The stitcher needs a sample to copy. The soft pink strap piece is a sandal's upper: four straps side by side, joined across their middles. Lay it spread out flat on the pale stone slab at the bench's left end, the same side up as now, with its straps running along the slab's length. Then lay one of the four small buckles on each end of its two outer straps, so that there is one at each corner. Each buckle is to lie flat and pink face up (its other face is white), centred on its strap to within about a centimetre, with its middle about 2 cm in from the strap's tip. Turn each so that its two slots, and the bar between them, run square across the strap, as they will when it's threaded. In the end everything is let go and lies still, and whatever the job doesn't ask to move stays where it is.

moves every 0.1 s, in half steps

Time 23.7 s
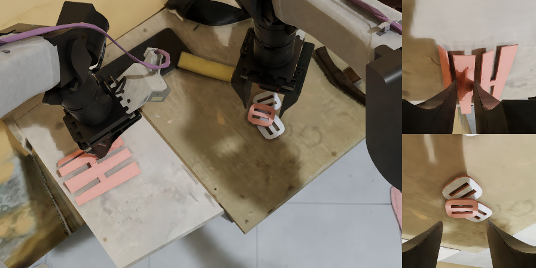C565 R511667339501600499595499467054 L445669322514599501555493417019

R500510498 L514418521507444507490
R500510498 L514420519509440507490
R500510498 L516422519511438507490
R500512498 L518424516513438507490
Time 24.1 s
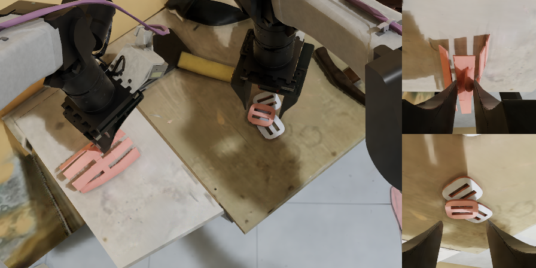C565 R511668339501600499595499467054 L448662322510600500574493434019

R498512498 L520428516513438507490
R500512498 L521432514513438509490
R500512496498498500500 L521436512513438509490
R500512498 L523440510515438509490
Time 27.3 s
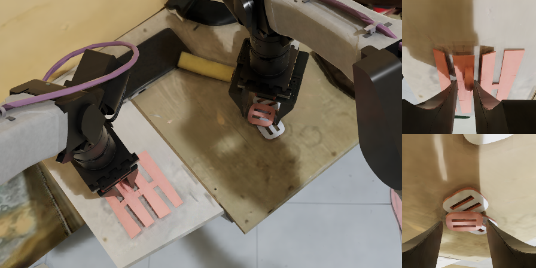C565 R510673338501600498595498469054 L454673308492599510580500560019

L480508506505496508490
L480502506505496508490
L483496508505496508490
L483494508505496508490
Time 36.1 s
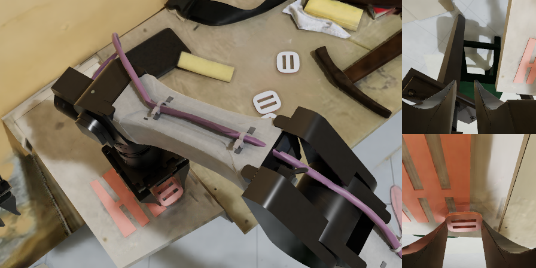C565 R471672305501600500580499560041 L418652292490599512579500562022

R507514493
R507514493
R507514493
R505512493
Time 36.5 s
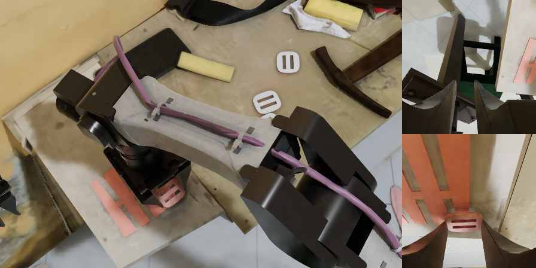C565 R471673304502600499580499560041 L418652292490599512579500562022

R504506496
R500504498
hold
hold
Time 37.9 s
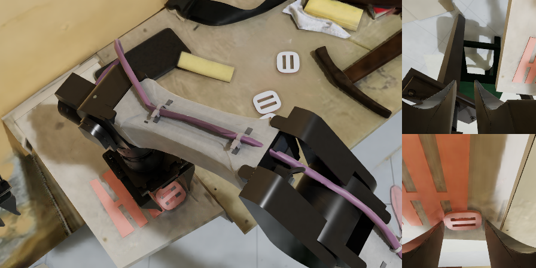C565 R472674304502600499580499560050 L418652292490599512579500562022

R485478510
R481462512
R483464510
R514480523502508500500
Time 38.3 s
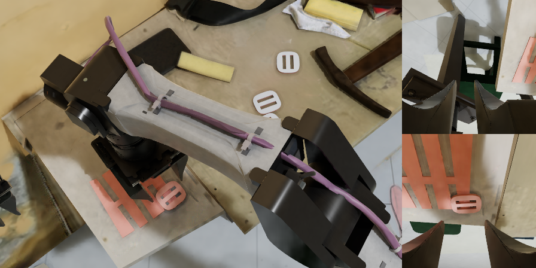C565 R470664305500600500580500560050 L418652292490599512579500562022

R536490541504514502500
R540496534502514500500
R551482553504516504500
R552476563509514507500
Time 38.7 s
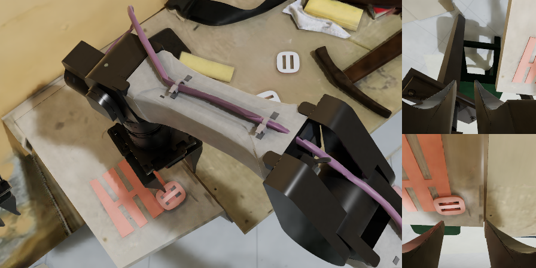C565 R476665310499600501584500555050 L418652292490599512579500562022

R558478563507512505500
R565484566506510503500
R567490566506508501500
R564490562506506501500
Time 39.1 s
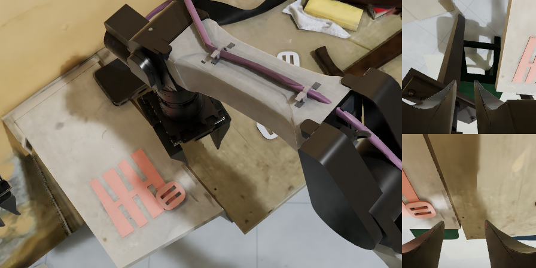C565 R485663320497600503588501548050 L418652292490599512579500562022

R565490564506504501500
R567490568508504501500
R565490564508504501500
R569492566508506501500
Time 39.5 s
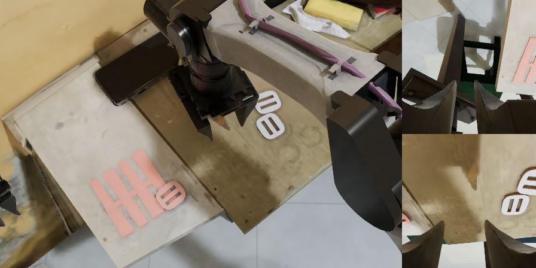C565 R495663329496600506590501544050 L418652292490599512579500562022

R569494566508506499500
R567494564508506499500
R562498558510508499500
R553500551510508501500
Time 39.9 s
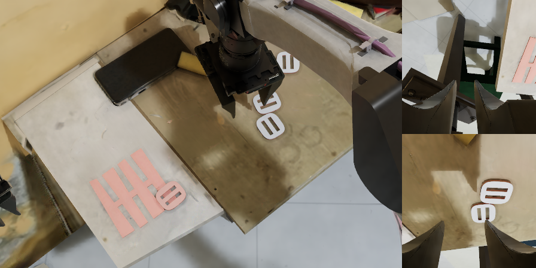C565 R503663338494599509592502539050 L418652292490599512579500562022

R548502541508508499500
R542498534508508497500
R535496531508506497500
R528496523508504497500
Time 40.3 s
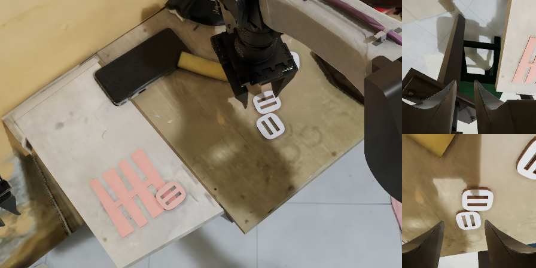C565 R508665343494599512594501535050 L418652292490599512579500562022

R522500518506502497500
R519504512
R515508511
R517510510
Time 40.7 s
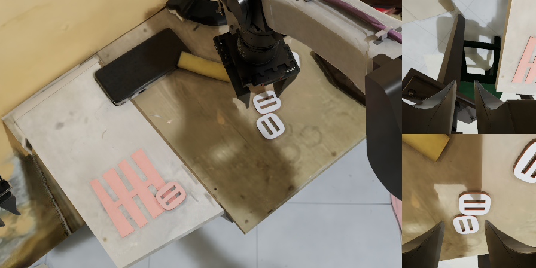C565 R509666343494599513594501535050 L418652292490599512579500562022

R515512511
R517510510
R517504510
R515500511
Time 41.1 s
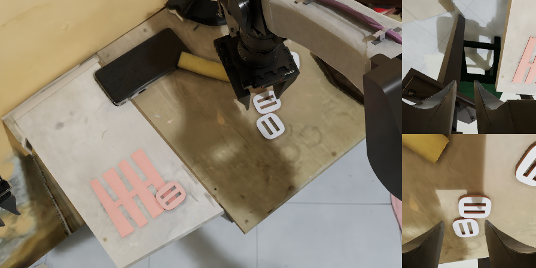C565 R509668343494599513594501535050 L418652292490599512579500562022

R515500511
R515500511
R515500511
R513500509
R509500507
R504500504
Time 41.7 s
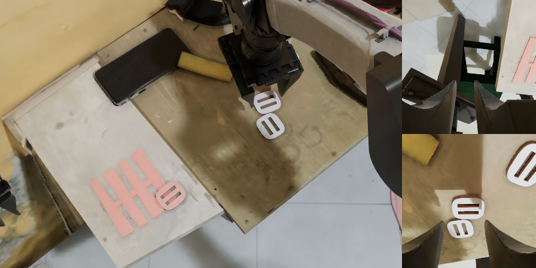C565 R510668344495599514594500534050 L418652292490599512579500562022

hold
hold
hold
R500510502
R502518502
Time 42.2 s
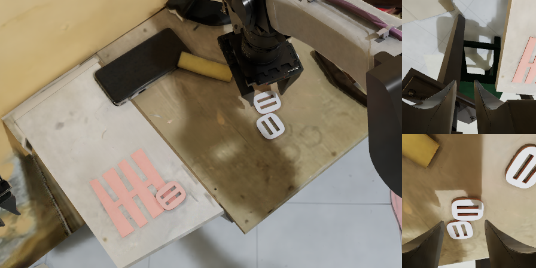C565 R510668345495599515594500535050 L418652292490599512579500562022

R504524500
R506526495
R506526495
R506528495
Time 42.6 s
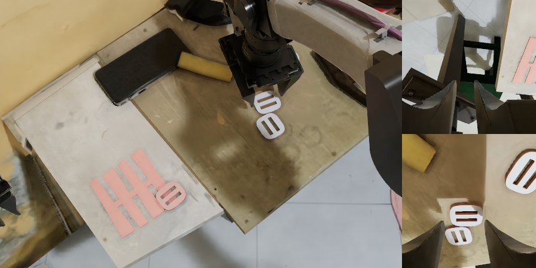C565 R511670346495599516594500535050 L418652292490599512579500562022

R506530495
R506528495
R505524493
R503522494494500499500
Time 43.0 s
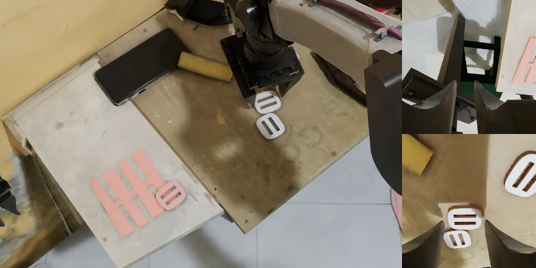C565 R511671346494598517594500534050 L418652292490599512579500562022

R503520494
R503522494
R501520492
R501520492
R501520492
R499516494
R500510496
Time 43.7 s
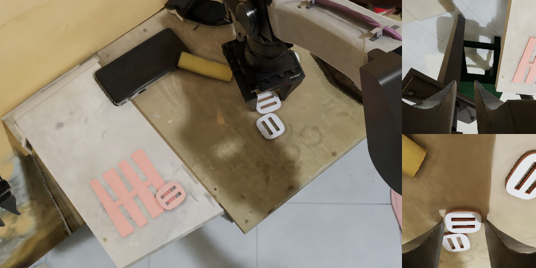C565 R512673345495599515594499534050 L418652292490599512579500562022

hold
hold
hold
R498502500500500500485 L517494508499500490528
R500500500500500500485 L534490519498500478528
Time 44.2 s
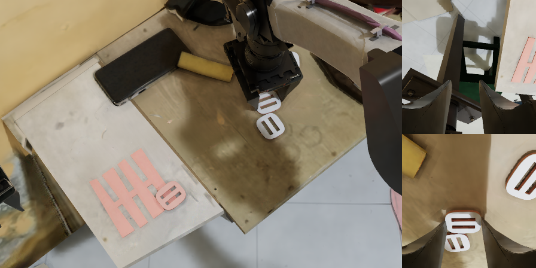C565 R512673345495599515594499534043 L419651293491599513579499562041

R500500500500500500492 L551486527495500468516
R500500498500500500495 L561488530492500463500
R495486507500500500495 L567486532494498460500
R491474515500500500495 L572484533494498458500
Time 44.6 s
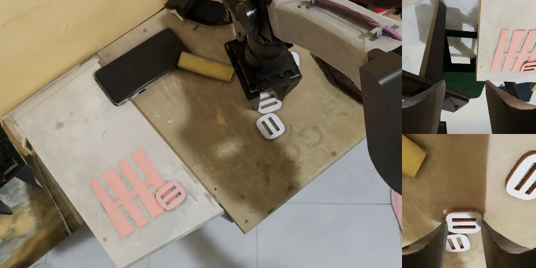C565 R512673345496599514594499534041 L426648299507599511576487563049

R487464515507508513505 L576482533492498459500
R484458518519516526500 L576482535490496457500
R486446505522524536500 L576480535490496459500
R485438493520528542500 L578480535488494459500
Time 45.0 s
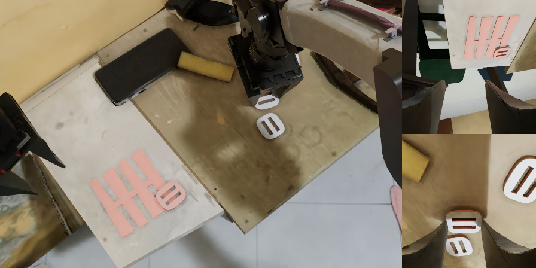C565 R511673347486597522595507529041 L435645305526596508571476566049

R478428484519526546500 L578478533486494459500
R472418481517526549500 L578478533484494457500
R468412477515524551500 L575478531484494457500
R465412475513524553500 L575478531484494459500
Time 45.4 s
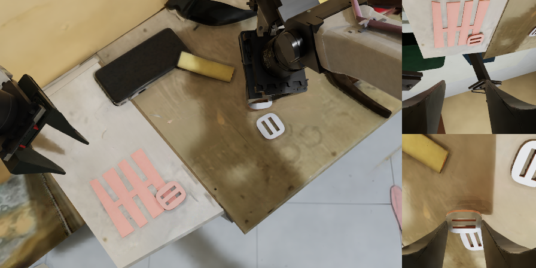C565 R508666344468588534594527520041 L445642311543590504564467570049

R465412471511522553500 L575478529482494460500
R465412467511520555500 L575478529480494460500
R460408466509516555500 L573478527478492460500
R460408462507514556500 L571476525478492460500
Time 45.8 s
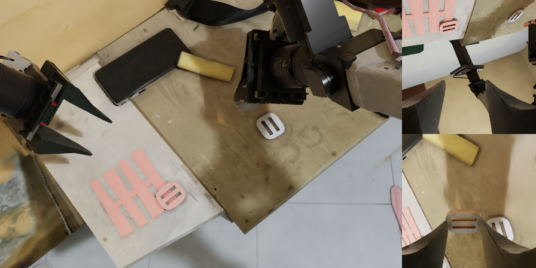C565 R503658340450574544586549515041 L454639317558582499555462575049

R456408460506512558500 L569476523476492460500
R455410454504510558500 L567476524476492460500
R453412452502506558500 L562478522474492462500
R451414451500502556500 L560478520474492462500
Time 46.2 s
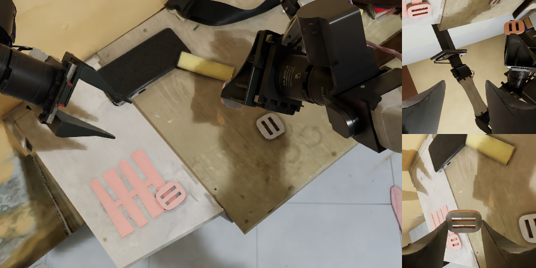C565 R498648336434555552570570514041 L462636321571571495545461581049

R449416447500496556500 L558480516474490462500
R449418447498494557500 L556480515472490463500
R451424451497490555500 L552482513472492463500
R455432454495488551500 L545484512475492466500
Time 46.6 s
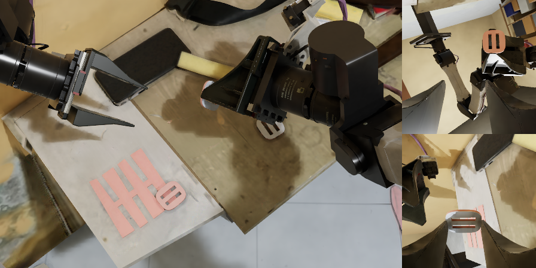C565 R491639330421531552547586520041 L468634324581558491535464587049

R466446461494490539500 L537486508477494472500
R469460467491488533500 L533486505479494474500
R471470471493488529500 L530490503480496476500
R473478474493486527500 L528492501480496478500
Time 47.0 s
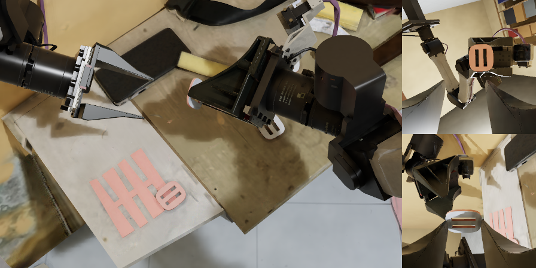C565 R487632327414515549529593523041 L471632326587549491528467590049

R476482476492488523500 L526496499480498480500
R476484480492486523500 L524496498480498480500
R476484480494484525500 L524498496478496480500
R476486482494482525500 L522498496478496478500
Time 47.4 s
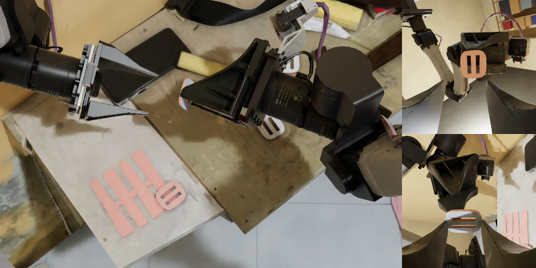C565 R484631326410503544516595526041 L473631327590542490524470592049

R478490482492484521500 L522498494478496480500
R483490486491488513500 L519504492480498484500
R487484487495492509500 L517504488485500487500
R489478491499494506500 L515508486485500491500
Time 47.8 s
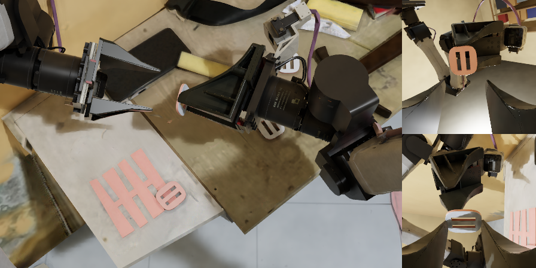C565 R483632325408499540509597523041 L474630328592537491521471593049

R489478493501494506500 L513510487485500493500
R489480493500496504500 L513512487485502493500
R489480495 L513512487487502493500
R492480497 L509510489489502495500
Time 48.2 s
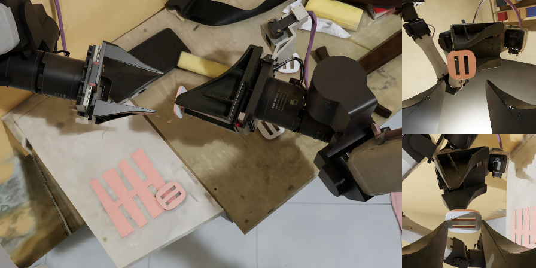C565 R482632324408499539508597522041 L475631327593535489521475594049

R496482500 L505504491494500497500
R496482502
R498484502
R498486502
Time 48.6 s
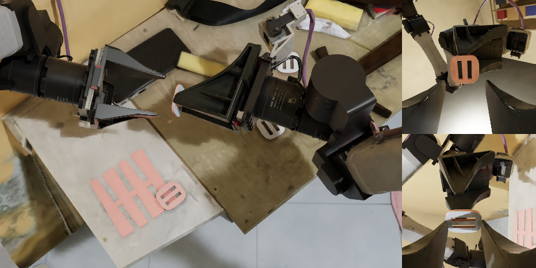C565 R481631324408498538508597522041 L475632326593534488520477595049

R500490500
R500490500
R500492500
hold
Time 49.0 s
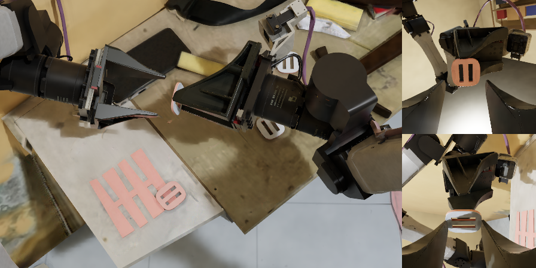C565 R481629324408498538507597523041 L475632326593534488520477595049

hold
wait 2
L508500499500502500500
L516500498
L520500496498504500500
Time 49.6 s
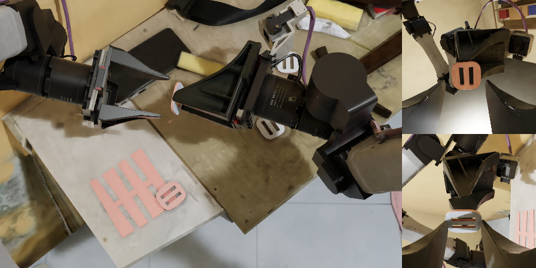C565 R481629324408498538507597523041 L477632325593534487522476594049

L514498497
L512496499
L512498501496500498500
L516496500
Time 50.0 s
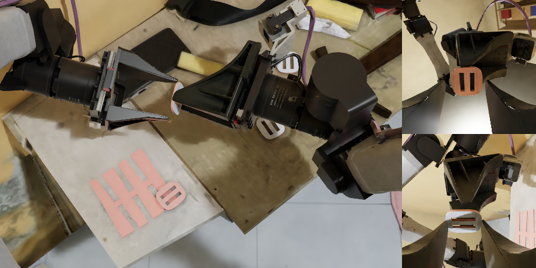C565 R481629324408498538507597523041 L479633325593534485524477594049

L518494498496502498500
L510494501
L504494502
L500494504
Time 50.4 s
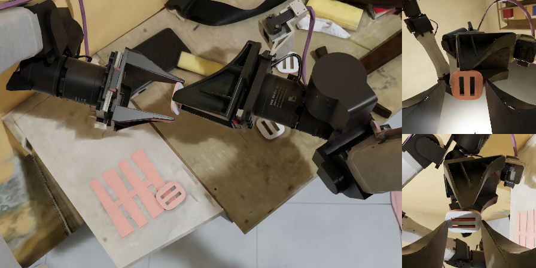C565 R481629324408498538507597523041 L481633324593533483525478594049

L500494504
L500496504
L500496504
L500496504
L500496504
L500496502
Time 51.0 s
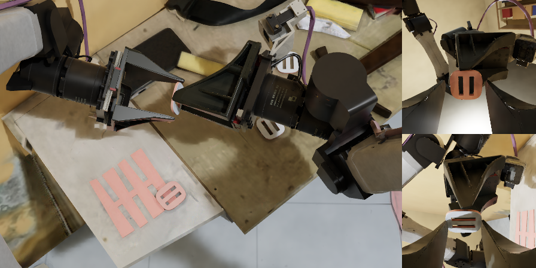C565 R481629324408498538507597523041 L481632324593533484524479595049

L500496502
hold
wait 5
L500498502502500500481
L500500502500500500481
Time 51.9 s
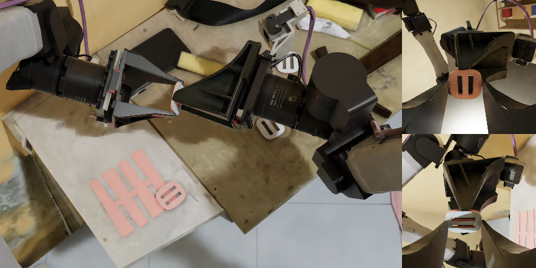C565 R481629324408498538507597523041 L481632325593533484524479595039

L500500500500500500489
L500500500500500500494
L500500500500500500494
L500500500500500500494
R500502500500500500516 L500500500500500500504
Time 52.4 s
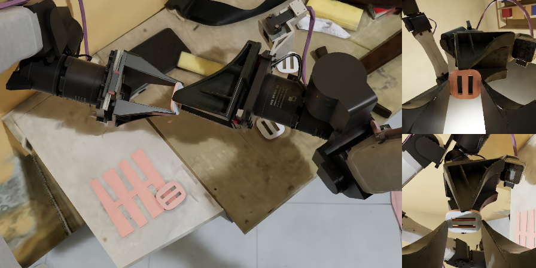C565 R481629324408498538507597523043 L481632325593533484524479595037

R502502500500500500516
R502502500500500500511
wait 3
R512502499
R522502496
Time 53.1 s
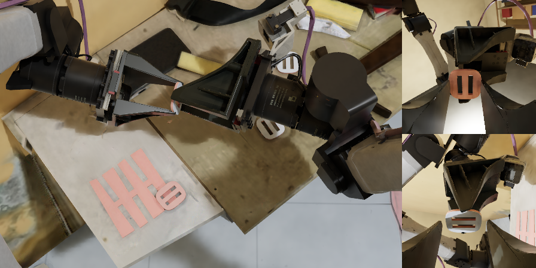C565 R481629324408497538507597524056 L481632325593533484524479595037

R525504491499496492500 L486500503502500502500
R531510491498494480500 L473500507506502503500
R531514493497492472500 L470506505521512508500
R529508493505490471500 L466518505535520513500
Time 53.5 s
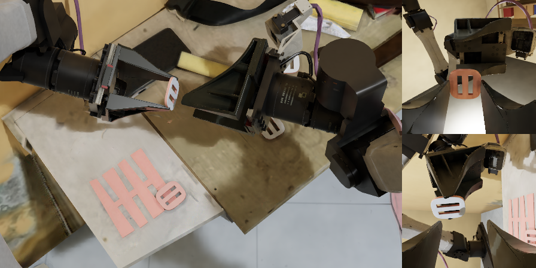C565 R485631323407511535518597517056 L479629325592534482527477594037

R526502499511488473500 L468530497542526516500
R525500506513486473500 L467534493546530518500
R525502508513486473500 L465538487546532518500
R525504510515486472500 L464540485544532518500
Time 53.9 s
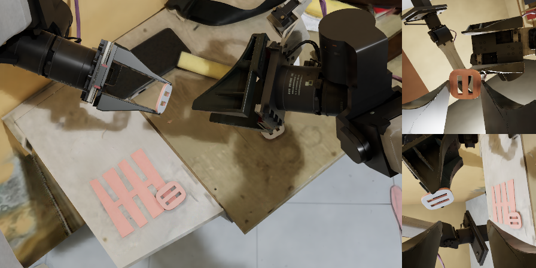C565 R489634322408528528533593515056 L477630324587544478541460582037

R525506512515486472500 L464544481544532518500
R525508514515486472500 L464544479542532520500
R526510516515486472500 L464542477544534520500
R526512518515484472500 L463538475546534520500
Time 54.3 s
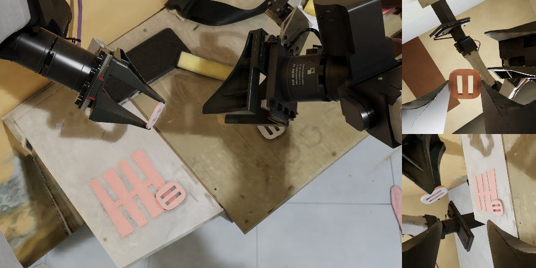C565 R493636322413543522547586518056 L473636321580554475555450567037

R526518522515486470500 L463536471548536517500
R527528526513486469500 L464534465548536517500
R529542527509488467500 L466538459544536518500
R531550531507490465500 L467542455542536520500
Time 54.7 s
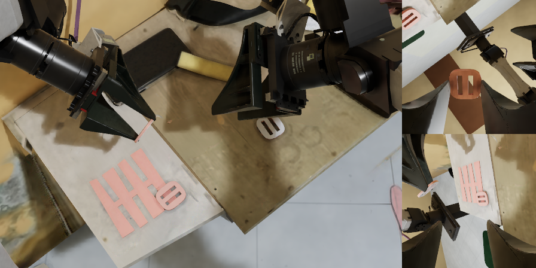C565 R496637323419556516558577524056 L469639318573565478567441545037

R531550531507490465500 L469542453540538520500
R531550531507490465500 L469542453540540520500
R531550531507490465500 L469544455540540520500
R531552529504490463500 L469546453540538520500
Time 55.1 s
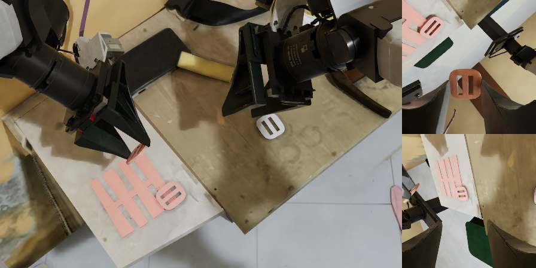C565 R500642325429569511569566528056 L467644312564574480577439520037

R531552529502490464500 L469544453538538520500
R529554527502490464500 L467544453538538520500
R529554525502490464500 L467544455538538520500
R528554523500490462500 L469544455536538523500
